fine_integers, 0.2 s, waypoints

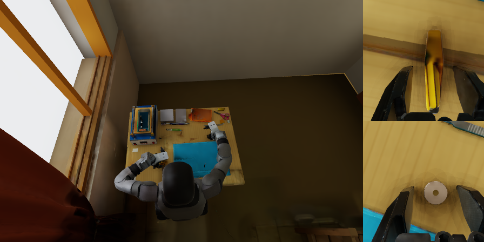R 391 -232 13, 45 16 -88, 35 -94 1, 46. L 217 109 12, 6 -37 -93, -98 -18 1, 41. Camera -141 3 1169, 49 -3 -87, -6 -100 0
39062,-23180,1256,-29242,-5259,-7367,4578,21699,10927,1233,21959,-18305,4167,4091

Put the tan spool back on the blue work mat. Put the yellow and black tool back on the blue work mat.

38946,-23107,1152,-29213,-5246,-7301,1044,21642,10921,1227,21958,-18288,4138,576
